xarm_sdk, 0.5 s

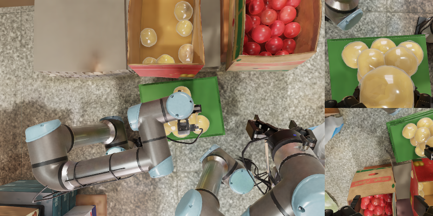R 261 -226 514, 46 -1 -89, 0 100 -1, 87. L 265 22 200, 0 0 -100, -24 97 0, 77. Camera 212 4 1205, 5 10 -99, 16 -98 -9
right.set_servo_cartesian([261.5, -225.6, 513.5, -179.3, 27.2, -179.6])
right.set_gripper_position(849)
left.set_servo_cartesian([264.5, 22.0, 200.3, -179.8, -0.2, -166.2])
left.set_gripper_position(748)

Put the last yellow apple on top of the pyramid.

right.set_gripper_position(850)
left.set_servo_cartesian([262.7, 22.7, 193.0, -180.1, 0.0, -166.3])
left.set_gripper_position(361)
